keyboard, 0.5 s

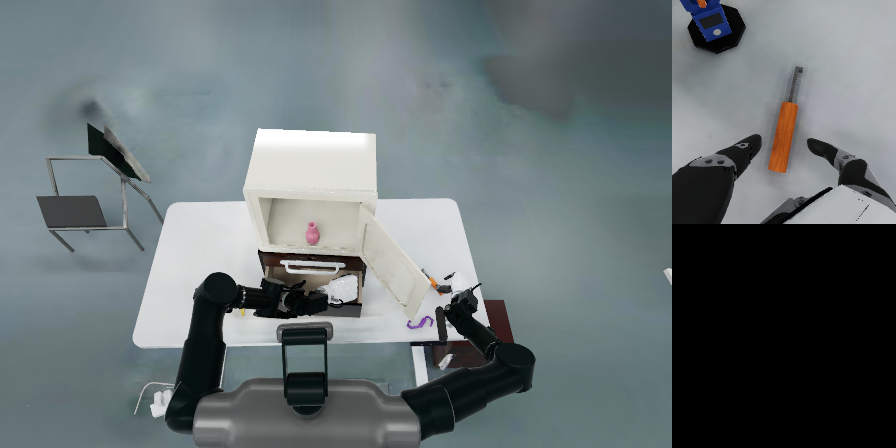R 385 1211 601, -34 85 39, 73 -1 68, 36, tips 10 110 203, 8 172 211, -5 121 139, -23 127 137, -41 133 146. L 40 1174 561, -2 83 56, 100 0 4, 25, tips 4 111 199, 6 165 204, 14 120 137, 31 123 129, 49 129 136. Camera 1267, 1 82 57, 100 -1 0

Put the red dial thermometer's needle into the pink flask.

R> z4 L> f7 w2 x1
